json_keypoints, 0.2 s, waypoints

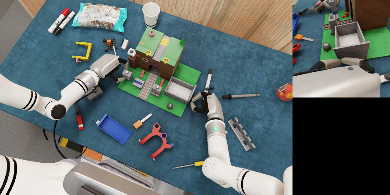R 395 -128 38, 1 85 -53, 97 -13 -19, 0, tips -4 84 121, -1 110 126, -9 86 77, -27 86 72, -46 90 69. L 398 158 38, 11 -64 -76, 99 4 11, 21, tips -2 73 133, 0 119 140, 10 86 85, 28 87 81, 46 93 78. Camera 132 -46 767, 28 11 -95, 39 -92 0
{"right": {"points": [394.0, -229.2, 101.6, 385.7, -126.4, 39.5, 405.1, -129.0, 35.7], "thumb": [-3.7, 84.0, 120.6], "index": [-1.1, 110.1, 126.0], "middle": [-8.9, 86.0, 77.0], "ring": [-26.8, 85.6, 72.1], "little": [-45.8, 90.4, 68.8]}, "left": {"points": [385.5, 235.6, 128.5, 418.7, 159.1, 39.8, 378.1, 157.6, 35.4], "thumb": [-1.8, 73.0, 133.5], "index": [-0.1, 118.7, 140.2], "middle": [9.7, 85.8, 85.1], "ring": [27.7, 87.1, 80.6], "little": [46.3, 93.3, 77.9]}}

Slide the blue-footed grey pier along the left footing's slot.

{"right": {"points": [394.1, -221.6, 101.4, 385.7, -118.7, 39.4, 405.1, -121.3, 35.6], "index": [-1.1, 110.1, 125.9]}, "left": {"points": [385.5, 235.9, 128.2, 408.1, 158.9, 38.4, 388.3, 158.2, 36.3], "thumb": [-1.8, 72.9, 133.5], "index": [-0.1, 118.5, 140.2]}}
